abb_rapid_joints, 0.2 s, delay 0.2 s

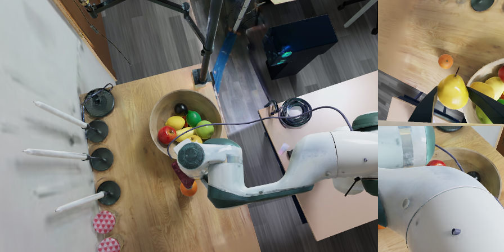R joints -23 6 6 -106 6 105 9, 541 -138 182, -7 17 -98, 27 -95 -18, 72. Camera 580 -165 1107, -6 -17 -98, -95 32 0
MoveAbsJ [-23.0,5.6,5.9,-105.5,6.0,105.5,9.4], vmax, fine, tool0;
g_MoveTo 72.2;

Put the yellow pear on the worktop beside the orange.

MoveAbsJ [-18.0,4.2,9.6,-109.2,2.4,111.2,21.5], vmax, fine, tool0;
g_MoveTo 67.6;
